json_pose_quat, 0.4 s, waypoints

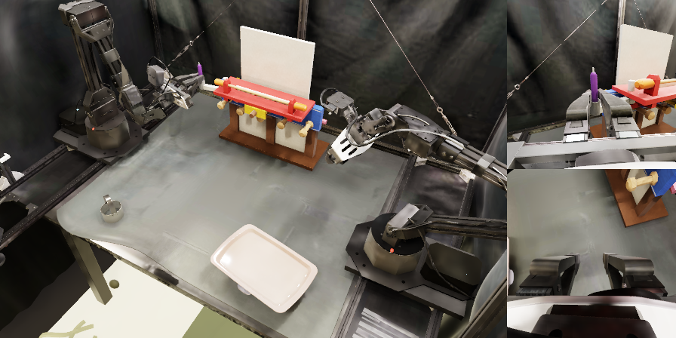R 64 -266 214, 18 55 -82, 96 -28 2, 29. L 195 225 230, 91 -32 27, -35 -93 7, 11. Camera -682 -461 855, 64 36 -68, 49 -87 0
{"right": {"position": [0.064, -0.266, 0.214], "rotation": [0.174, -0.760, -0.575, -0.248], "gripper": 0.029}, "left": {"position": [0.195, 0.225, 0.230], "rotation": [0.163, 0.597, -0.080, 0.782], "gripper": 0.011}}

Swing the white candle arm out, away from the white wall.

{"left": {"position": [0.194, 0.225, 0.230], "rotation": [0.163, 0.596, -0.081, 0.782], "gripper": 0.038}}
